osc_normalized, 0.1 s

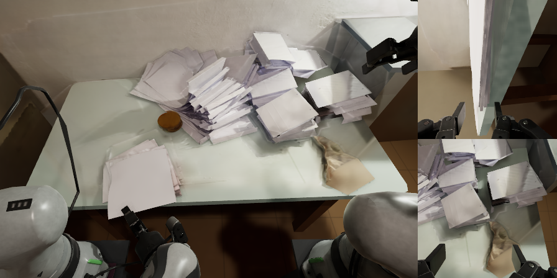R 349 -415 402, 47 0 -88, -2 -100 -1, 88. L 149 236 25, 74 65 -20, -16 -13 -98, 42. Camera -101 -2 715, 62 -1 -78, -1 -100 1

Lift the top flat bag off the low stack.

[0.000, 0.000, 0.000, 0.000, 0.000, 0.000, -1.00, 0.000, 0.000, 0.000, 0.000, 0.000, 0.000, 0.03]
